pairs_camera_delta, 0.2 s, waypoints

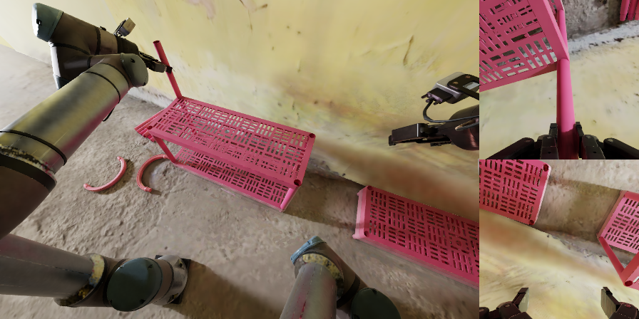R 413 -45 405, 11 7 99, -99 -5 11, 87. L -279 -351 639, 57 -11 81, -69 -60 40, 24. Camera 774, -5 -53 -84

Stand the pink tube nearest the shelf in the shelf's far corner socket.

L: position x=-4 y=+2 z=-4 grip=+40
